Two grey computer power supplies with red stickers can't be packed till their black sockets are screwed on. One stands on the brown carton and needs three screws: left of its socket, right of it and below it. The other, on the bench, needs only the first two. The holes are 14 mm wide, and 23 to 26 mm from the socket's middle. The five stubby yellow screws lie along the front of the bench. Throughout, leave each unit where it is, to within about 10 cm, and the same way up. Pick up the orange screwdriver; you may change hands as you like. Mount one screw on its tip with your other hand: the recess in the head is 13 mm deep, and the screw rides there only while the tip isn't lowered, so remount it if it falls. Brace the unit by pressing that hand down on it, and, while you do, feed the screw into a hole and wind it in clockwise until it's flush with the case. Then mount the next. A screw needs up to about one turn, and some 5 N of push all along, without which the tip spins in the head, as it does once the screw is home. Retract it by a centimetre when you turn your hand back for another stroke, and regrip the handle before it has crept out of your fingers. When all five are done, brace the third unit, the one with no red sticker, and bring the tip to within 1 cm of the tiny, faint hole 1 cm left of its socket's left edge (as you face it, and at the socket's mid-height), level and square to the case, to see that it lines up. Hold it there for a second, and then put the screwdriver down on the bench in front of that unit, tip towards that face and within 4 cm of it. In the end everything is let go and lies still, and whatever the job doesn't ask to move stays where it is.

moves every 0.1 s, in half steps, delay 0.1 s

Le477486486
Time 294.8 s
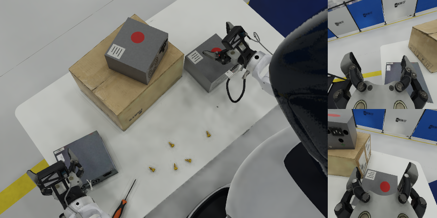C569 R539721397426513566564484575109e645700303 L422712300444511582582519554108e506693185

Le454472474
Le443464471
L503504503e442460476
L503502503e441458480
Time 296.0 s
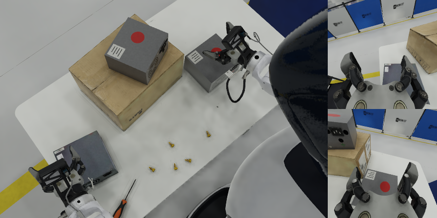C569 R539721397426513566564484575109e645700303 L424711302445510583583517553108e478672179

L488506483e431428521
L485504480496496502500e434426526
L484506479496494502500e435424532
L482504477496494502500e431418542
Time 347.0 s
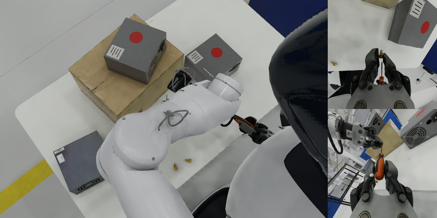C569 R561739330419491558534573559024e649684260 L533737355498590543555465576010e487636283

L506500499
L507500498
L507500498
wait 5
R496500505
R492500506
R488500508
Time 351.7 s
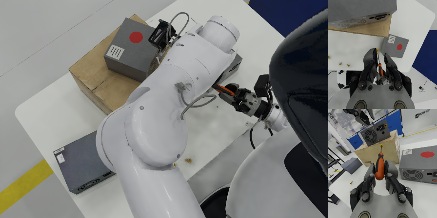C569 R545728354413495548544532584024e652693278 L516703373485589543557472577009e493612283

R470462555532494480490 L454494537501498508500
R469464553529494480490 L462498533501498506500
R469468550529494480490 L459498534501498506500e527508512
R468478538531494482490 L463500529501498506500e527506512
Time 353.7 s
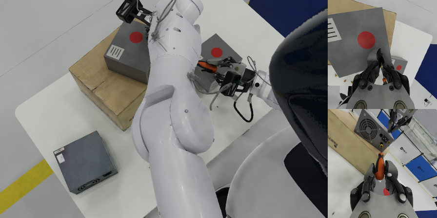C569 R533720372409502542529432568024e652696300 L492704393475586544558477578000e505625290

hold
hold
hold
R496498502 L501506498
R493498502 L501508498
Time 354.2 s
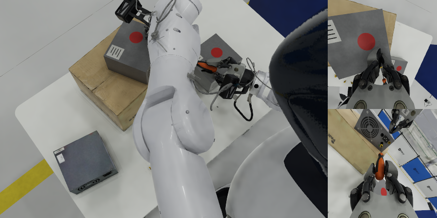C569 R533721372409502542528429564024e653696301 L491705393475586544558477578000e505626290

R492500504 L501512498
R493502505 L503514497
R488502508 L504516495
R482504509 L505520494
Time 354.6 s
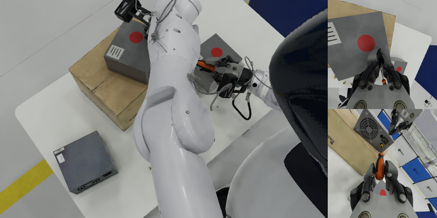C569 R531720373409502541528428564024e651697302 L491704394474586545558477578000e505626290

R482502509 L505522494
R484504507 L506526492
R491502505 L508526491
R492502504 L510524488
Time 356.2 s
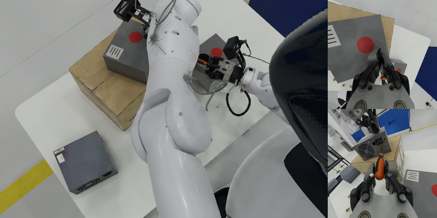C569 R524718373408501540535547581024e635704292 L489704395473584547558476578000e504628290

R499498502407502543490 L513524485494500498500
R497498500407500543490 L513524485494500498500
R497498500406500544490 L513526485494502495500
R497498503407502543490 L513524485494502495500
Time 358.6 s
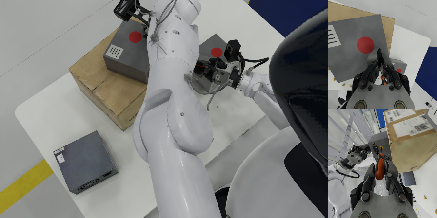C569 R524716375409500542490597478024e624705283 L489704395472584546558476578000e505628290

L513524485494500495500
L514524486493500496500
L513524485493500496500
R503498497 L513524485494502498500
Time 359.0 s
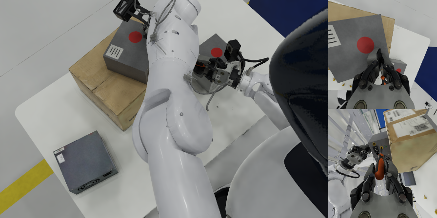C569 R524716375409500542490597478024e624705283 L489704395472584546558476578000e504628290

R507498495500498503490 L514526486495502496500
R511498493 L514526486494502495500
R512500495 L513524485494500495500
R508500496530498486490 L513524485493500496500
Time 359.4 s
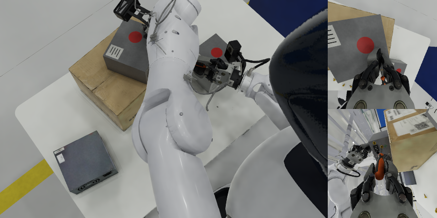C569 R525716374409499541489597478024e625705283 L489704395473584546558476578000e504628290

R504500498559498473490 L514526486494500498500
R504500498578498466490 L513526485494502498500
R503500497590500460490 L513526485494502495500
R501500498594500459490 L514524486494502495500
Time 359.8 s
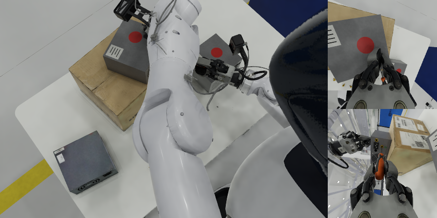C569 R525717373408499540510596525024e630704286 L489704395472584546558476578000e505628290

R501500498594498459490 L514524486494500498500
R501500498591498459490 L513524485494500498500
R501500498591498459490 L513524485493500496500
R501500498594498459490 L513526485494502495500
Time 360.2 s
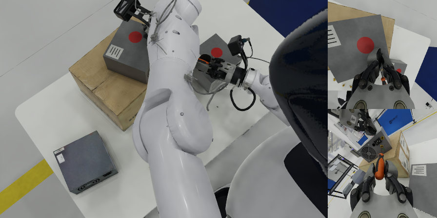C569 R525718373408500539534550580024e635704291 L489704395472584546558476578000e505628290

R501500498594498459490 L513526485495502496500
R500500497593500460490 L514524486494500498500
R501500496593500460490 L514524486493500496500
R503500497593498457490 L513524485493502496500
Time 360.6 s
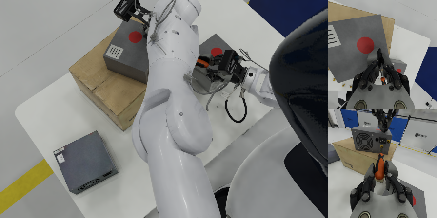C569 R526720374408500539538474589024e640702296 L489704395472584546558476578000e504628290

R503500497593498457490 L513524485495502496500
R496500499553498477490 L514526486495500496500
R490500502512500495490 L514526486494500495500
R491500505 L513524485493500496500
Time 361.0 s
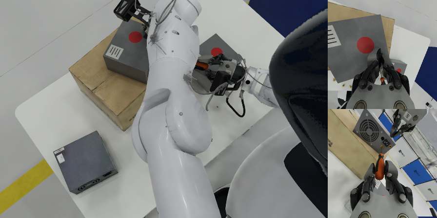C569 R526720375408501539526428564024e645700302 L489704395472584547558476578000e504628290

R491502505 L513524485493502496500
R491502505 L514526486494502498500
R493502505471500513490 L514526486495500496500
R497500503443500525490 L516526484494500495500
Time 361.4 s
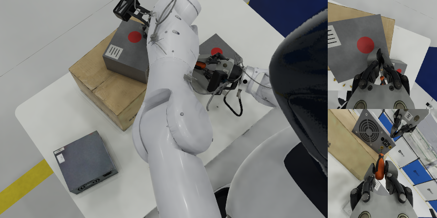C569 R524720375408501540528431567024e643701302 L489704395472584546558476578000e505628290

R499500502422500534490 L518526484492502494500
R499500502408500538490 L518526484494502495500
R499502502406502541490 L517526486494502495500
R499502502406502541490 L518524484494502495500
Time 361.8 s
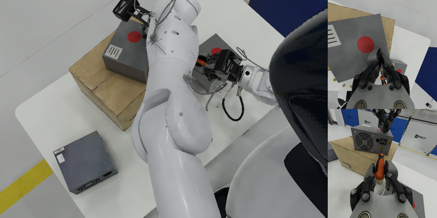C569 R523719375408501539538490592024e637703296 L489704395472584547558476578000e504628290

R499502502406500541490 L518524484494500495500
R499502502406500541490 L518526484494500495500
R498502499406500541490 L517526486493502496500
R498502499406500541490 L517526486493502496500
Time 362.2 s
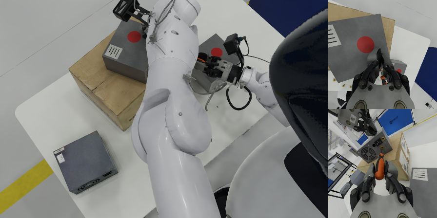C569 R523718374408499539530563572024e629705289 L489704395472584547558476578000e504628290

R498500499406500541490 L518526484494502495500
R497500500406500541490 L518526484494500495500
R497500500406500541490 L518524484494500495500
R497500500406500541490 L517524486494502495500
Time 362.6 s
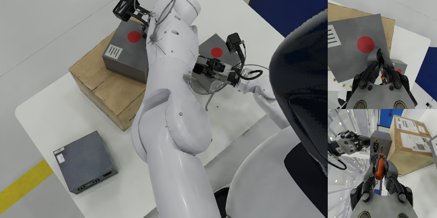C569 R523716375408499540503599510024e623705285 L489704395472584547558476578000e504628290

R498500499448500525490 L518526484494502495500
R497498497489500507490 L518526484494502495500
L518526484493502496500
L518526484493500496500
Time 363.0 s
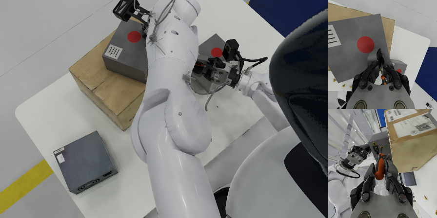C569 R523716375409498541489597479024e619705282 L489704395472584547558476578000e504628290

L518526484494500495500
L517526486494502495500
L517526486494502495500
L518526484494502495500
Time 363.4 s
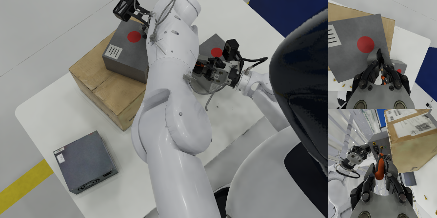C569 R523716375409498541489597479024e619705282 L489704395472584547558476578000e504628290

L518526484494502495500
L518526484494502495500
L517526486494500495500
L518526484492500494500
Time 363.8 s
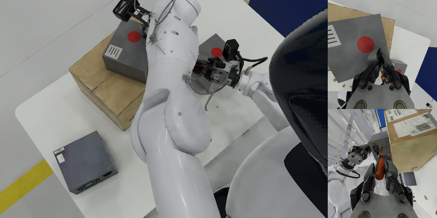C569 R523716375409498541489597479024e619705282 L489704395472584547558476578000e504628290

L518526484492502494500
L517526486493502496500
L517526486493502496500
L517524486493502496500
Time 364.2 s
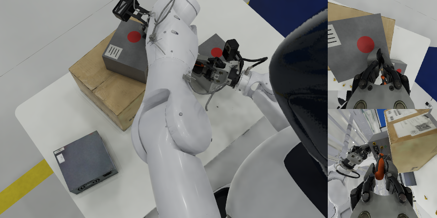C569 R523716375409498541489597479024e619705282 L489704395472584546558476578000e504628290

L517524486495500496500
L517526486495500496500
L520526485494502495500
L517524486494502495500
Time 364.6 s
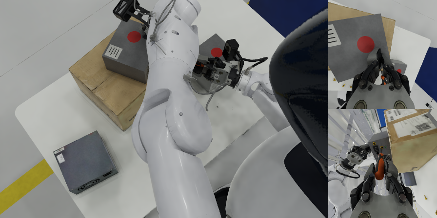C569 R523716375409498541489597479024e619705282 L489704395472584546558476578000e504628290

L517524486494502495500
R507500495 L517526486494502495500
R515500492 L517526486494502495500
R527498486 L516516487494502495500
R536500485 L513508487494502495500
R531506484505502497490 L513488487493500496500
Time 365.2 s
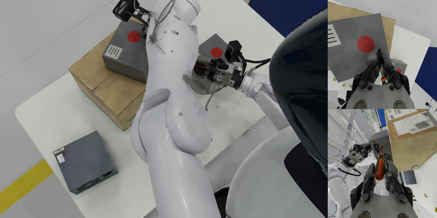C569 R526715373409498540488597479024e621704280 L489704395473584546558476578000e504627290

R523512482508502494490 L510470488494500498500
R527518471516504490490 L525464474497498497500
R533522460523506488490 L536468457497494497500
R527522465513504490490 L533478463497496497500
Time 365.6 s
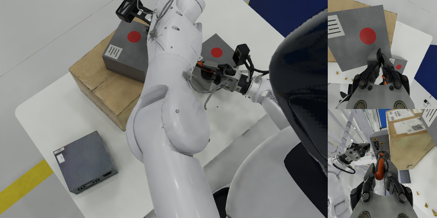C569 R531717369410498543492599489024e625702275 L493701390474587542556479580000e502622288

R525522466513504490490 L533496460495496496528
R529520465522506489490 L531508447494492498528
R530526460519506490490 L537514443494494498521
R529524462516504490490 L532522443495496496505
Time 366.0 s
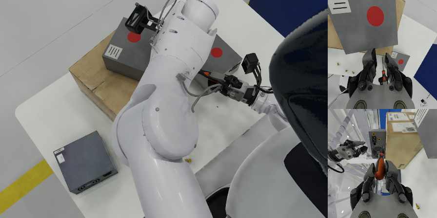C569 R537721362411498546499600504024e629699268 L500702380473589537552481583025e497616286

R531524463516504490490 L523532444495494496500e492474491
R529522465517506488490 L519538443494494495500e501474493
R519518477509504492490 L504518464
R519516477508502494490 L507520464497496500500
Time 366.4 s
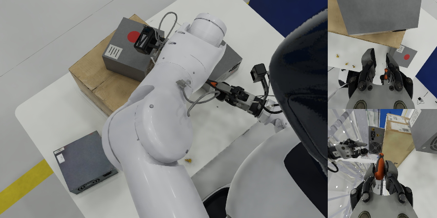C569 R542725355413498549506598516024e632695263 L505709369475591533548482586027e495613284

R523516472515504492490 L510530454497494500500
R528524466516506490490 L517540442494494498500e500490497
R521518478508504494490e518488491 L512526461494496498500e506488499
R519518480508504494490e522488495 L507522464496498502500
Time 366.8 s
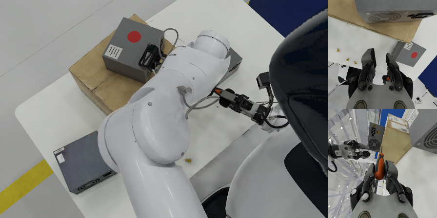C569 R545727350414496551511596526024e633692259 L508715359475592529544484589027e494612283

R520516473514502493490 L513530453497494500500
R524522468513502490490 L519540440494494498500
R518516481508502494490 L509526461
R518514484507504495490e520490498 L509526461497496497500
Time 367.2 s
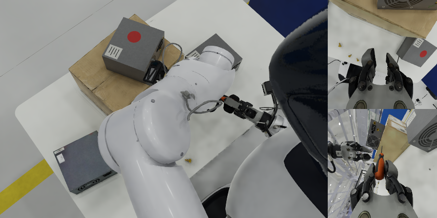C569 R549730346415495552516592535024e635690257 L511721350474593526541486590027e494612283

R519516480511504493490e524488499 L512534451495492496500
R520520470512502492490 L517542439493494496500
R514514480507502495490 L511528462e481524497
R516514484505502494490e522492502 L511526462496496499500e477528496
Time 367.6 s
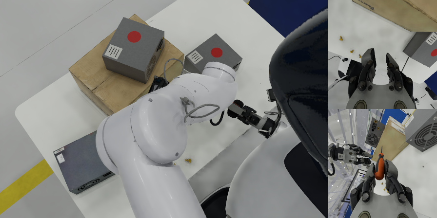C569 R552732342416494554520589542024e637688256 L513728341475594522537488592027e492614283

R518514481509502492490e529490506 L518534450495492496500
R519518474509502492490 L524542440494494495500
R513512482507502495490 L512528461495496496500
R514512486505502497490e524494509 L510528459494496498500e483530496
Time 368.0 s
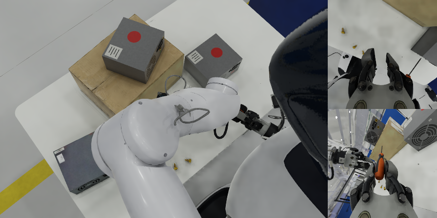C569 R554734338417494555525585547024e640687256 L516735332476595519533490594027e489619283

R517512486507502495490e534494515 L512534451496494499500e478540495
R514516477506500492490 L526542438494492495500
R508510484504500495490 L518526460495496496500
R510510488505502497490e525496513 L511528462497496497500
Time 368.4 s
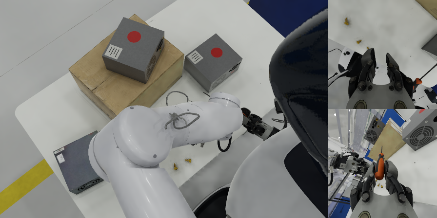C569 R556735336417493556528581551024e643686257 L519741322477596515529493595027e487626283

R513510487507502495490e532496518 L513536453497494497500
R512514479505498494490 L519542440493494496500e485548493
R509510486 L512526458494496498500e484540492
R509510489503500497490e521496515 L511528471495494496500
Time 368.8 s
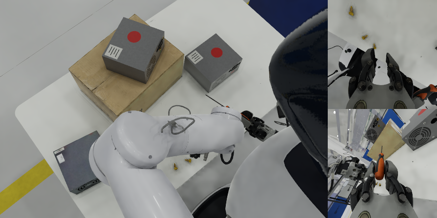C569 R558736334418492557530578554024e647685259 L521748313477597511526495597027e486631283

R510508491505502497490e527496520 L508530481497494497500
R509510486504500495490 L505532481
R506508487 L506526484498498499500
R506508492503500497490 L506522487497498500500e495530493
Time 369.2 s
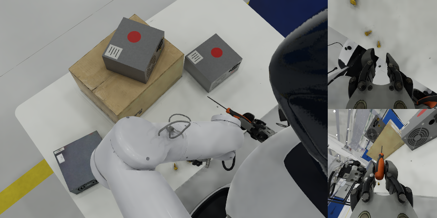C569 R560737332418492557532576556024e650685261 L523754308479597508522497597027e485637282

R507506495e520498517 L504516493e494528492
R507506495e522498521 L504514495498496499500
R505506491503498497490 L500512500
R506508492 L499512502498498499500
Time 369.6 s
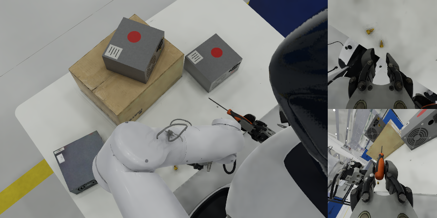C569 R560738332418491557532575558024e652685263 L524757306479598506521498598027e485642281

R506508492503502497490 L499514502
R506506492 L497514500
R505506494e514498512 L498508499e495512493
R505506497e514498514 Le494508495
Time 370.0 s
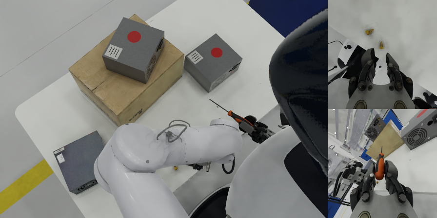C569 R561738331419491558534573559024e652684263 L524760306479598506521499598027e485644281

R503504497
R503504500 L499498504
R503504500 L499498504
R503502500 L499498504
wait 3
L497510500
L496520502
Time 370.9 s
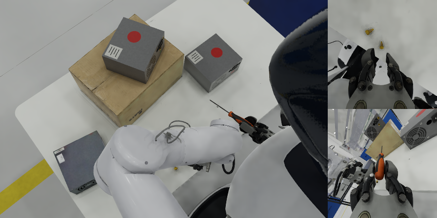C569 R561739330419492558534573559024e654684264 L524760307479598506520498598027e484645280

L494534498
L494542498
L495536496
L498526496e498528490
